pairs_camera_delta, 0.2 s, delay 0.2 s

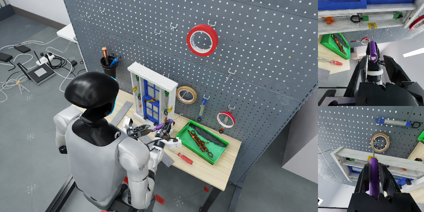R 46 75 972, 38 -80 46, 17 55 82, 19. L -47 103 968, 95 -32 1, -16 -52 -84, 36. Camera 1014, 0 -64 -77

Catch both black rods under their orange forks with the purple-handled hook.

R: position x=-9 y=-6 z=-3 rotation rx=+2.1 ry=-0.8 rz=-0.2 grip=-19 | L: position x=+0 y=+0 z=+0 grip=+1
